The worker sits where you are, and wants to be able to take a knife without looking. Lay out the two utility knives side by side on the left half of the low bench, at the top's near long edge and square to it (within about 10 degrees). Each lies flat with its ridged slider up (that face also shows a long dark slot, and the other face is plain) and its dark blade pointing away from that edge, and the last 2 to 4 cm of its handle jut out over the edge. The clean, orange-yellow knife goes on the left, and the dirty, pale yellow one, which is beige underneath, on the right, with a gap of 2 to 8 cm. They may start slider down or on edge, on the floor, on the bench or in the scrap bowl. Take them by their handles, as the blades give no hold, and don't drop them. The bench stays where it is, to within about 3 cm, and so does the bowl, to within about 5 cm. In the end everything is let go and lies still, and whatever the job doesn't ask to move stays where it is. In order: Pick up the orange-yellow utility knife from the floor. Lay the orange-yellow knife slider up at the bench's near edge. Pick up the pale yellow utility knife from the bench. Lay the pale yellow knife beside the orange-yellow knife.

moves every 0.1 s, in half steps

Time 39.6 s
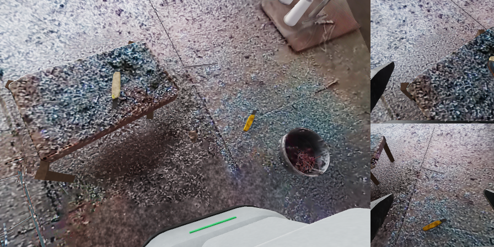C568 R634590319449556565580502561102e667558180 L403590318511560579599500487102e415549170

R495528502497506501500
R488556505496514503500
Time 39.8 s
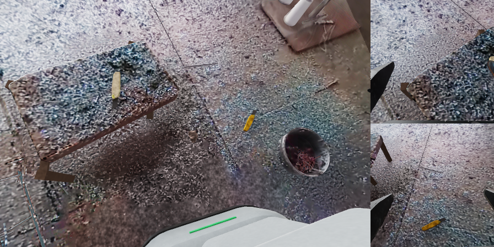C568 R634594320452557567582502558102e667558180 L403590318511560579599500487102e415549170

R476596503493522505500e487492478
R466624505492530507500e489490481
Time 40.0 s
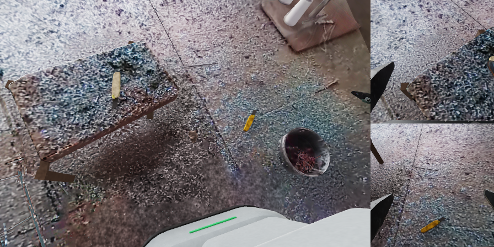C568 R633604321458557571587504548102e665559178 L403590318511560579599500487102e415549170

R459642497487530507460
R454638497487530507460
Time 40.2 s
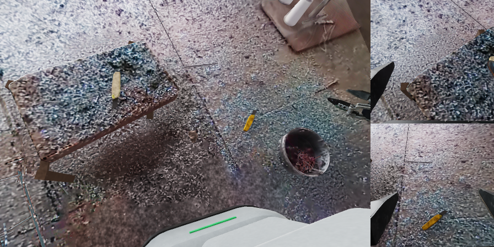C568 R631619321466560573593507537082e664561177 L403590318511560579599500487102e415549170

R454632501489532508462
R450632501489534508481e502546528
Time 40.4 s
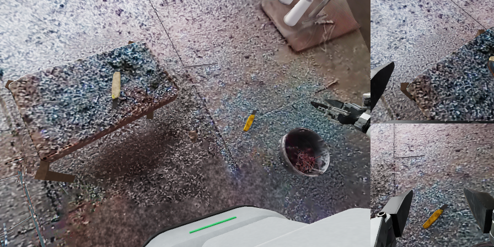C568 R628632322475562575597510524058e662567178 L403590318511560579599500487102e415549170

R450632501488534505493e504552540
R448636496485532503500
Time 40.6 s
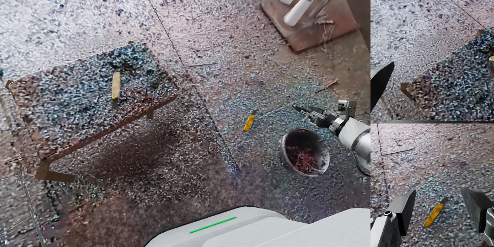C568 R624646322485565574599511510054e662573182 L403590318511560579599500487102e415549170

R449634499485534503500
R447632502485536503500
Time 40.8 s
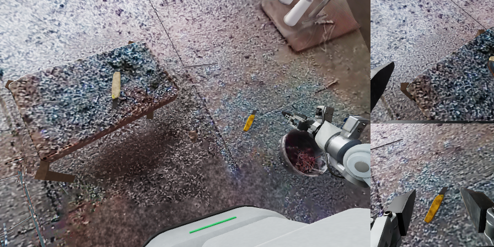C568 R621660322495569572599511496054e657584186 L403590318511560579599500487102e415549170

R445632501484536501500e426618548
R443632502483538498500e412614554
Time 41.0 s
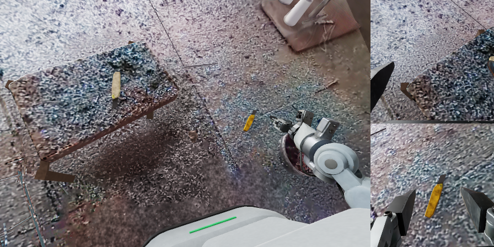C568 R617674321507574567598509481054e648597190 L403590318511560579599500487102e415549170

R441632501481538497500
R438632502479540496500
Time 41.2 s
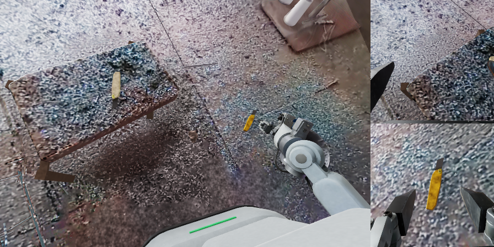C568 R612688321518578560594505466054e636607195 L403590318511560579599500487102e415549170

R453604505484532496500
R459576506488522496500e440546559
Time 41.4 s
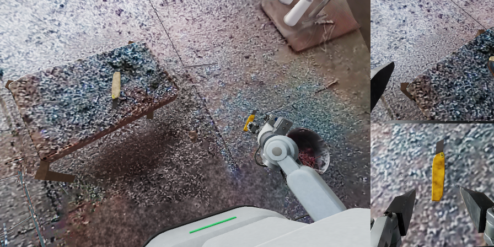C568 R607697321525581554590502456054e626615200 L403590318511560579599500487102e415549170

R485538503493512496500e484520539
R489512503
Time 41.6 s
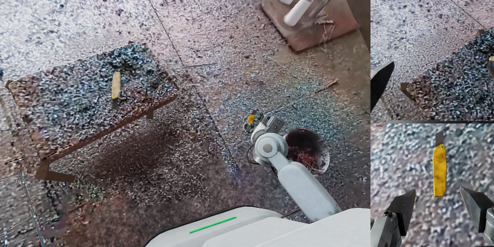C568 R605700321527582551588500453054e625616204 L403590318511560579599500487102e415549170

hold
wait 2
R514520521502502501500
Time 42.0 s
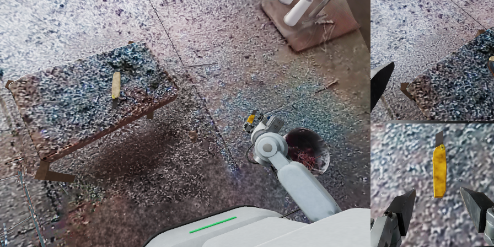C568 R606701322527582551588500453054e625617205 L403590318511560579599500487102e415549170

R526540538
R534550542501504498500
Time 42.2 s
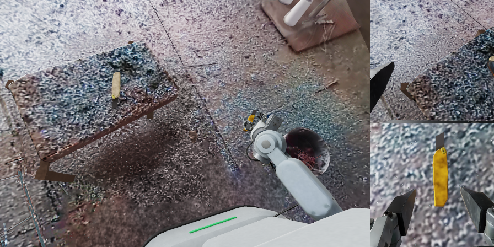C568 R608706326527581551588501452054e625618208 L403590318511560579599500487102e415549170

R532550543e513508554
R526554541e515506555
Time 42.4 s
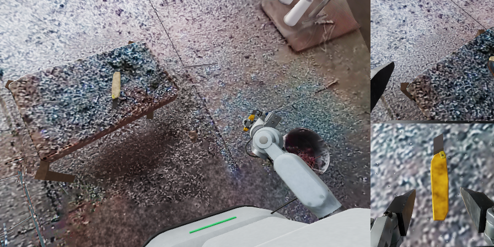C568 R611711330528581551587501451054e626618213 L403590318511560579599500487102e415549170

R525556540
R513540522
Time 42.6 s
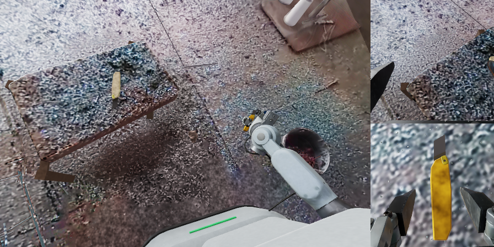C568 R613715333528581552587501451054e626619217 L403590318511560579599500487102e415549170

R508520511
R502506505502500501460
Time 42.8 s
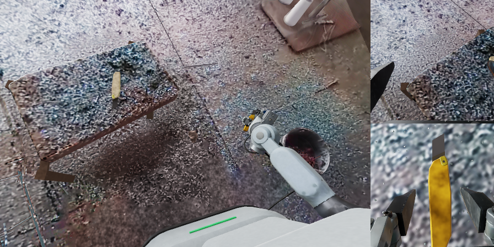C568 R614717334528581551587500451048e626619219 L403590318511560579599500487102e415549170

R501502503502500501460e508498506
R500500500500500500460e509498505
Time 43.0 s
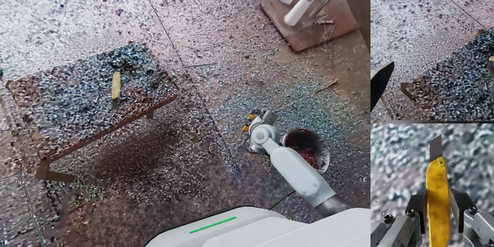C568 R614717335528581552587501451026e626619219 L403590318511560579599500487102e415549170

R500500500498500499475
R500500500500500500475
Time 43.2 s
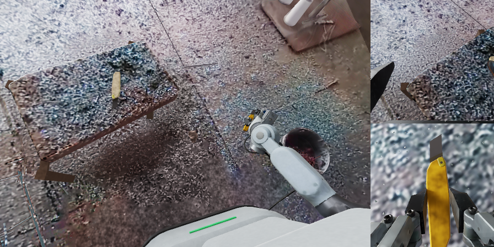C568 R614717335528581551587501451026e627619220 L403590318511560579599500487102e415549170

R500500500500500500475
hold
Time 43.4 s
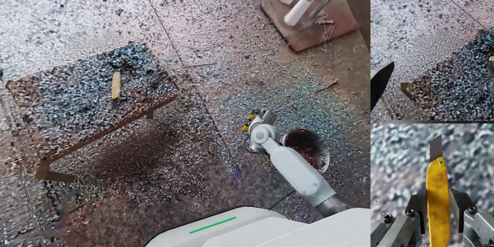C568 R614717335528581551587501451026e627619220 L403590318511560579599500487102e415549170

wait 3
R495484497501500503490 L522516493500500491500
R488466496502498505490 L545532487502498483500
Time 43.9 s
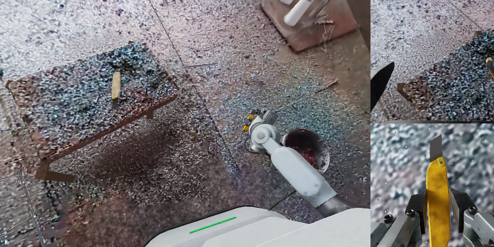C568 R613716334527581551587502451026e627619218 L406591318513559580599496487102e415550169

R458444490503496520490 L578560475501496471500
R432434483506494532490 L604574468499496462500
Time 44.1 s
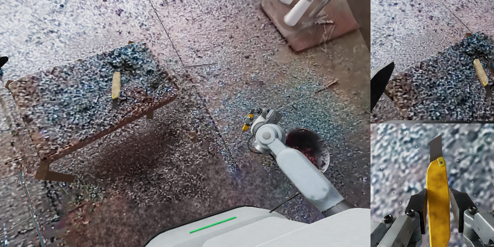C568 R608710332519583552587510452026e629617215 L414597315518556581598484489102e417554165

R403434475506492546490 L614580462497496458460e519508463
R389440468506492555490 L614576462494494459460e516494468
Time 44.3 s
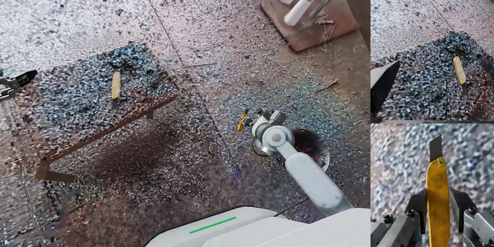C568 R599706330507584554586522454026e631616210 L423603313523554581596472491091e419555162

R386440464505492556490 L613578455489494461463
R386444459503492555490 L616574454488494458482
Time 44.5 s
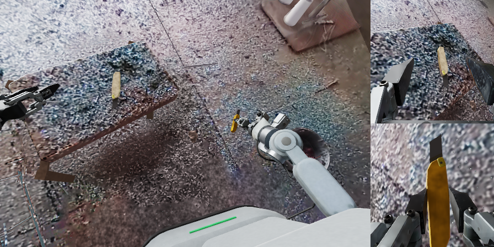C568 R584698326482582555579545458026e632613204 L436612307530552580589455496059e421556159

R383444460503492555490 L616568454485494459493
R382446458502492557490e516480470 L616568454485494459500e503490490
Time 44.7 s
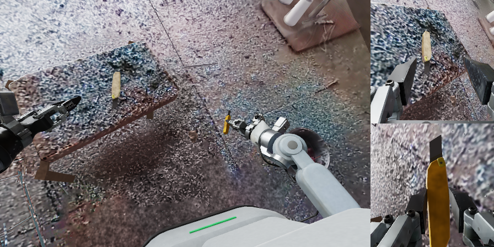C568 R574694323468577555572557460026e632612200 L445617304535552578583445500055e423557157

R385444457500494556490e518482478 L618564455485492459500e499486497
R387446453497492555490 L619572448480492460500
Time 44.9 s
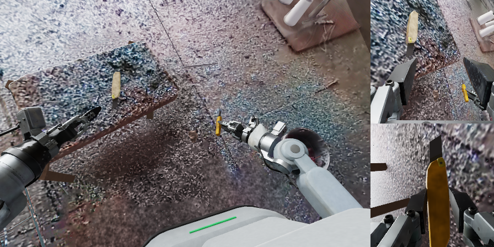C568 R558686317447566554555575462026e634610197 L459625299541550577571430507055e422555157

R384444450496492556490 L620564449479492458500
R388444451496494556490 L619560451479492458500
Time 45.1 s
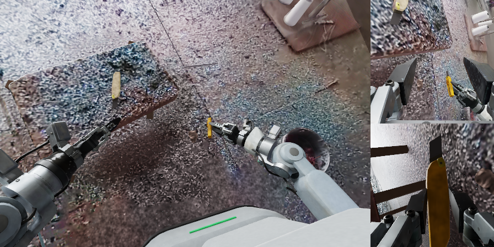C568 R546679313433554552539584463026e634610196 L471632294546548575559421515055e422556157

R388444447496494556490e511496505 L619558451478490460500
R390442448493496557490e516500517 L621556452478490460500
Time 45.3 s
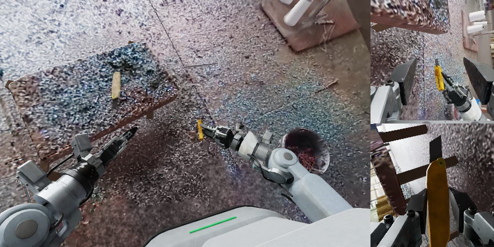C568 R534672308422538550520590462026e634610196 L483638289550547573546415524055e423560157

R391444444492494554490 L625552454479490458500
R389438445492494554490 L621552456478488460500
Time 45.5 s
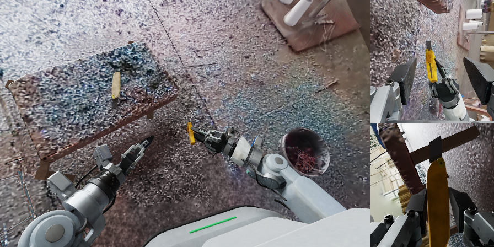C568 R523666302415523547502591459026e633611197 L495644284553546571532411533055e427566156

R411450459493496544490e486516522 L596540466482490469500
R434464471495496531490e503512533 L571528476488492476500
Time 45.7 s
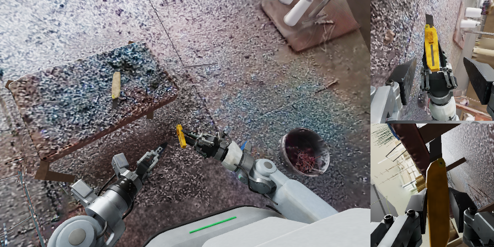C568 R515661298412511546489590457026e631612198 L504647281556544571521410539055e431572153

R467486485500496513490 L535514489495496488500
R488496494 L511506497
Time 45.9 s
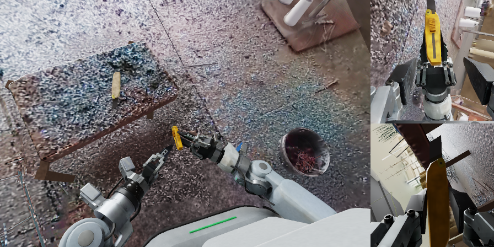C568 R512660297411509545487589457026e631613200 L507649280557543570518410541055e433575153

hold
R497496501
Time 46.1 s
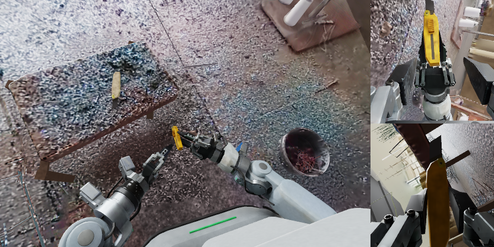C568 R512660297411508545487589457026e631613200 L507649280557543570518410540055e433575153

R497496501
R499496502
hold
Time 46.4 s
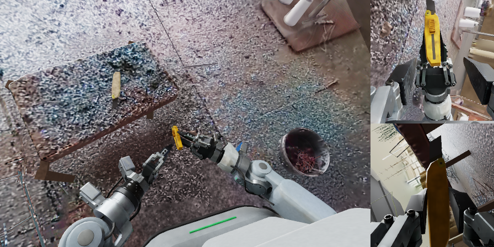C568 R512660297411508545486589457026e631613200 L507649280556543570518410540055e434575153

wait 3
L516518513498498499500
L534536526499496497500
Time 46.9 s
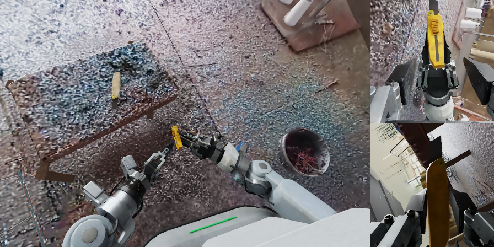C568 R512659297411508545486589457026e631613200 L509651282556543571517410541055e436579153

L542536537
L539534542
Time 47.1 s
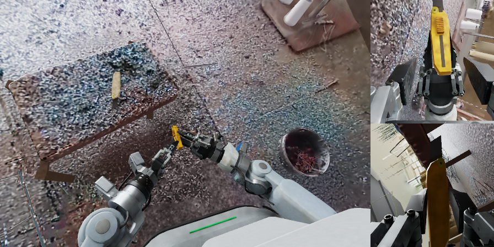C568 R512659297411508545486589457026e631613200 L513655286555543571516410541055e440586155

L524518532
L511508517
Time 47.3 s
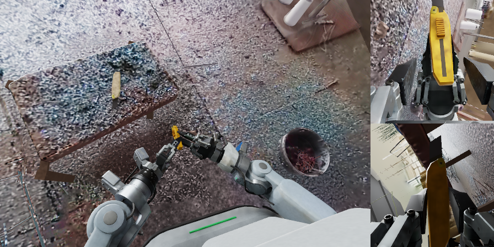C568 R512659297411508545486589457026e631613200 L515657289556543571516410541055e442590157

L504502506501500498460
L502500501501500498460
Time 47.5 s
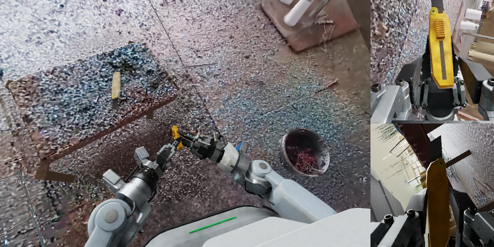C568 R512659297411508545486589457026e631613200 L515657289556542572516410541034e443591157

L501500498500500500460
L501500498498500499475
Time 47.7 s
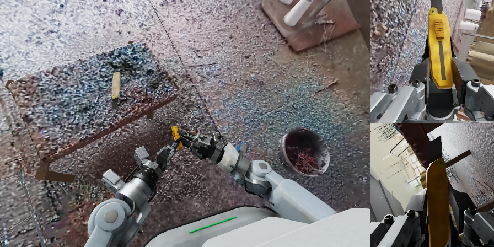C568 R512660297411508545486589457026e631613200 L515657289556542572515410541024e443591157

L501500498498500499477
L501500498500500500477
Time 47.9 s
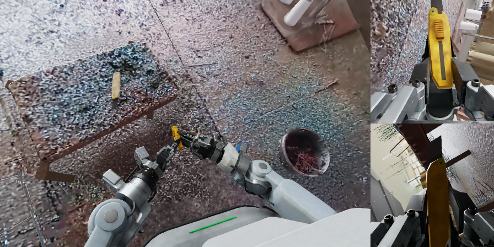C568 R512660297411508545486589457026e631613200 L515657289556542572515410541024e443591157

L501500498500500500477
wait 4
R500498500500500500529
R500498500500500500529
